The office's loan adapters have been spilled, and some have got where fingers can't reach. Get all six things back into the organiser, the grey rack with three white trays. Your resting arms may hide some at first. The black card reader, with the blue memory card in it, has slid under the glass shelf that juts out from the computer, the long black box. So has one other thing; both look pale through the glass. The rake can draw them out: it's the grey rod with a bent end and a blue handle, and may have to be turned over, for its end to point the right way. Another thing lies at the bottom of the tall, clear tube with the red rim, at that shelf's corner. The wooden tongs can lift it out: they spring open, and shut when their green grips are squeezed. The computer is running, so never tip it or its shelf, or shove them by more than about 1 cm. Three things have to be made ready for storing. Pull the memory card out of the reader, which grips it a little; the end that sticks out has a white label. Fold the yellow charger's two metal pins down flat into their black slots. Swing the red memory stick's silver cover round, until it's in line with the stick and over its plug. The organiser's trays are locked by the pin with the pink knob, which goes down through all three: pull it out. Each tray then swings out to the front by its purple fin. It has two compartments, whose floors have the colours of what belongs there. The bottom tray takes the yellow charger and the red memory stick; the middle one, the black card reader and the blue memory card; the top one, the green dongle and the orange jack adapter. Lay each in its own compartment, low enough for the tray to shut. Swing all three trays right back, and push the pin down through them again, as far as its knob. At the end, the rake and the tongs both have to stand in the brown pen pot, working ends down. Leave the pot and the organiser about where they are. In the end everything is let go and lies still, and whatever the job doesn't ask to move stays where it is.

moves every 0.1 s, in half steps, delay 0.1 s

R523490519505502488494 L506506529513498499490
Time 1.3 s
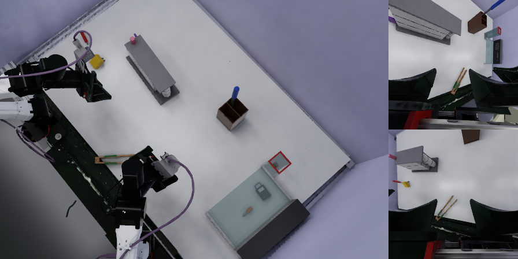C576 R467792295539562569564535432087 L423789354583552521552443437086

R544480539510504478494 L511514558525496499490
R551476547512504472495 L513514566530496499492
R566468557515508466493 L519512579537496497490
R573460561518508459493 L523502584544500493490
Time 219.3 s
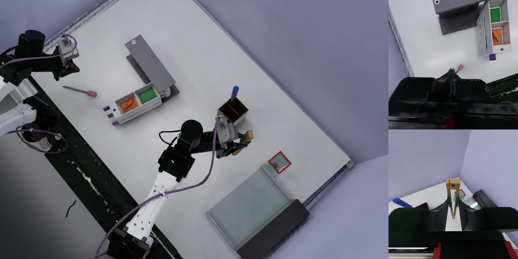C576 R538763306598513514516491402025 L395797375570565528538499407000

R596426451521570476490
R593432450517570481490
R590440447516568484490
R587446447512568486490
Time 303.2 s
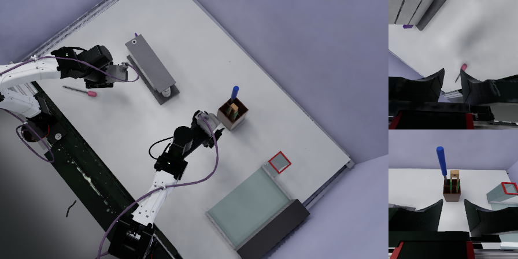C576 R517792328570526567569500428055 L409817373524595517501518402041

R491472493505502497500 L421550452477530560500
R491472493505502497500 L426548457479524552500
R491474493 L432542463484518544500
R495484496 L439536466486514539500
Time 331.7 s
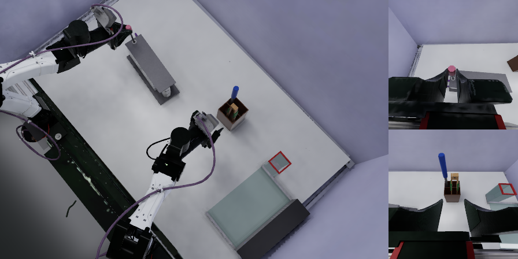C576 R516788327571523567568500427055 L440785409577519561563497422019

L504532502507500496490
L505530504506500494490
L503532505506500494490
L503540505
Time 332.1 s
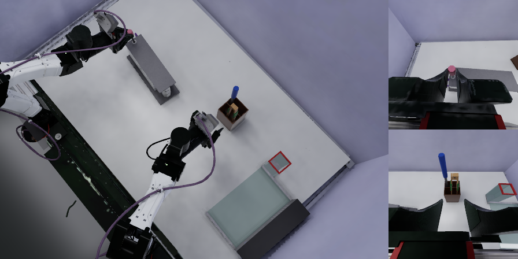C576 R516788327571523567568500427055 L440792409577518561562497422019

L504538502
L502520503
L502518503
L502514503
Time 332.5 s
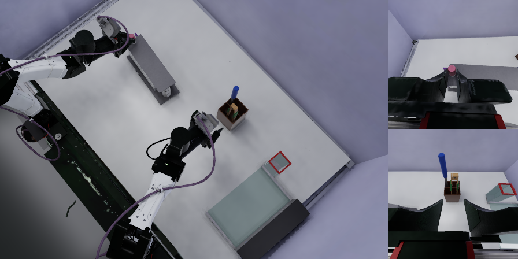C576 R516788327571523567568500427055 L440799409578518560562498421019

L502516503
L502516503
L502510503
L500506504
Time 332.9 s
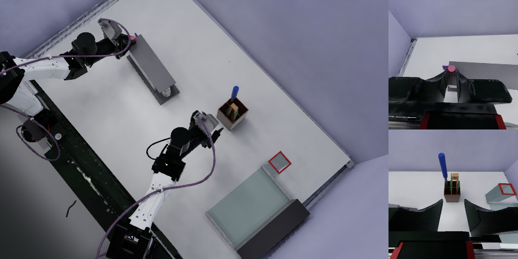C576 R516788327571523567568500427055 L440803409578518560562498421019

hold
L500508504
L502514503
L499514503
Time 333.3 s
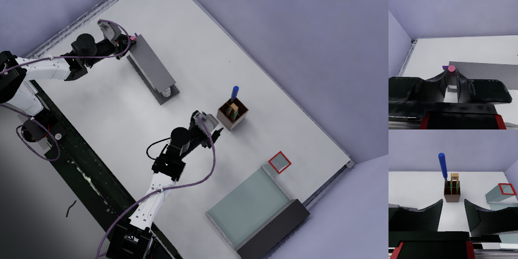C576 R516788327571523567568500427055 L440803409578516561562498421019

L499514503
L499514503
L499514503
L498514501
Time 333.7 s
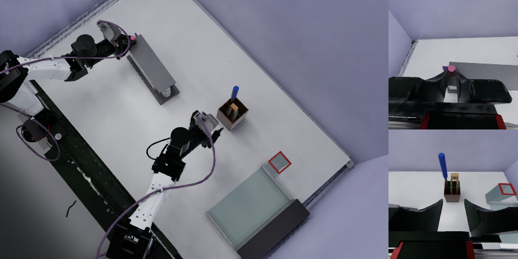C576 R516788327571523567568500427055 L441803409578514561562498421019

L498514501
L499514503
L499514503
L501514502
L498510501
L499506503
L499506503498498504527
L498506501498498504527
L498506501498498504525
L501498502
L502494503
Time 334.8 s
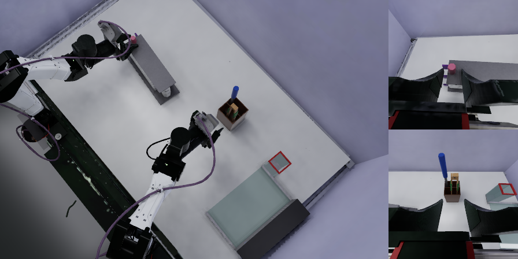C576 R516788327571523567568500427055 L440805409578517561562498421044

L500494504
L501494506
L480480489
L460464472
L460466472
L457456467
L462456471
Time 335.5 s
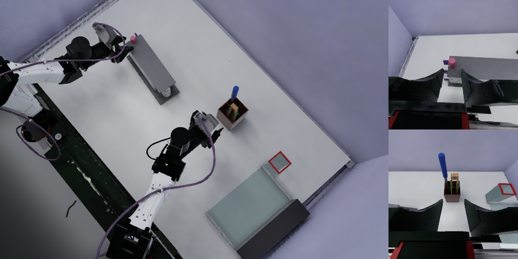C576 R516788327571523567568500427055 L436802405578517561562498421044

L458468469
L469472479
L474474483
L478482485
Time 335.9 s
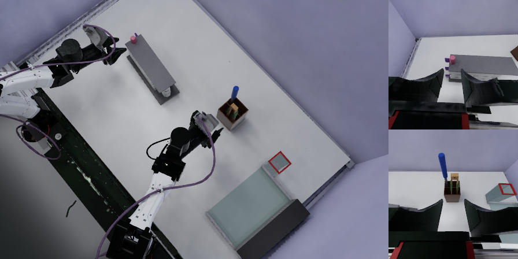C576 R516788327571523567568500427055 L431797401578516561562498421044

L475484485
L478476485
L481476488
L482480490
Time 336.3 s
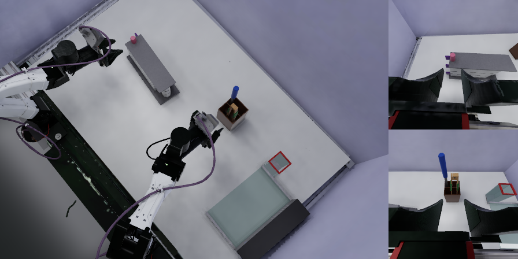C576 R516788327571523567568500427055 L428796399578517561562498421044

L483482491
L482482490
L486482492
L491484496
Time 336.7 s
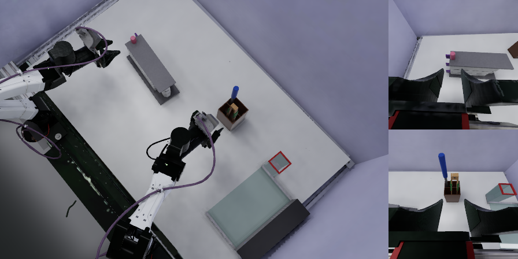C576 R516788327571523567568500427055 L426795397578517561562498421044

L495488499
L496490500
L497488502
L497486502
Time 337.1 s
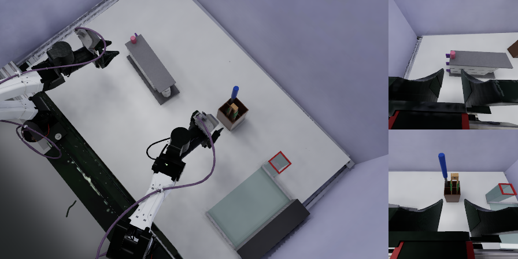C576 R516788327571523567568500427055 L425795397578518561562498421044

L497486502
L497486502
L497486502
L497486502
L498486501
L498486501
L498486501
L498490501
L498490501
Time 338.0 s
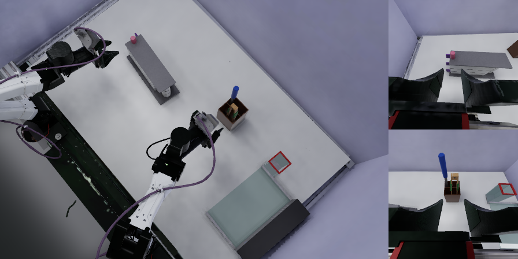C576 R516788327571523567568500427055 L425794397578517561562498421044

L498490501
L498490501
L498490501
L498492501
L498492501
L499494503
L501494502
L501494502
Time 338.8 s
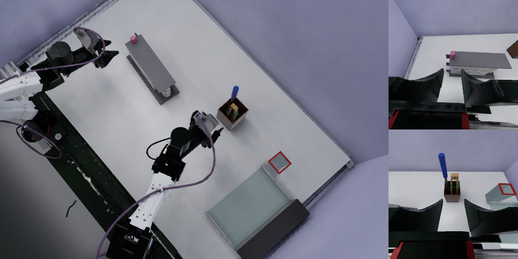C576 R516788327571523567568500427055 L425794397578517561562498421044

L499494503
L500494500
L500494500
L499494503
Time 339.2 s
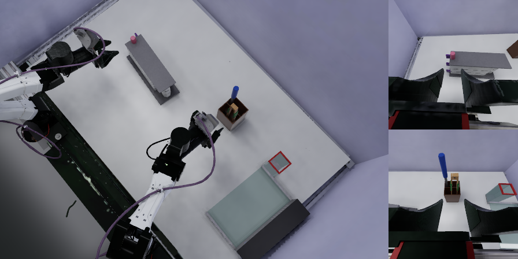C576 R516788327571523567568500427055 L425794397578517561562498421044

L500496500
L500494500
L501494502
L501494502
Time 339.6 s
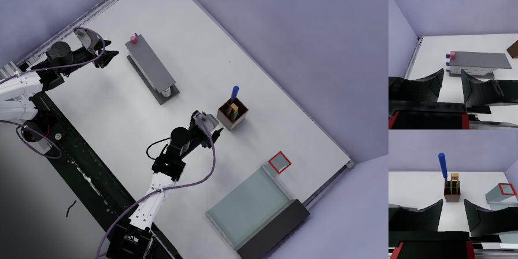C576 R516788327571523567568500427055 L425794397578517561562498421044

L500494500
L500494500
L500494500
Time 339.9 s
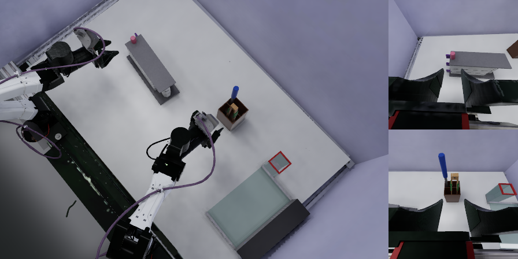C576 R516788327571523567568500427055 L425794397578517561562498421044

L499494503
L501494502
done
